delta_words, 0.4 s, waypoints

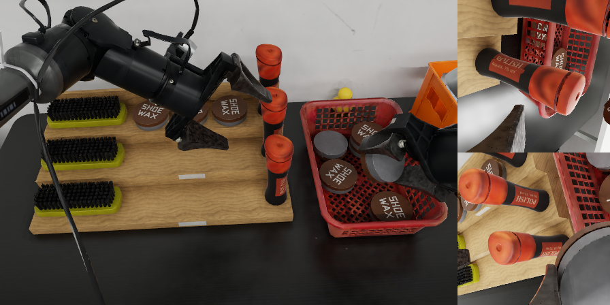R 189 392 324, -49 68 55, 71 67 -20, 65. L 0 376 390, 79 61 6, 61 -79 10, 94. Camera 569, -3 75 66, 100 4 0

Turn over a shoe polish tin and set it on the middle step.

R left 23 up 56 near 28 tipaway 15 ccw 10 tipleft 9 close 7 L right 46 up 38 near 45 tipnear 15 ccw 6 tipright 12 open 1
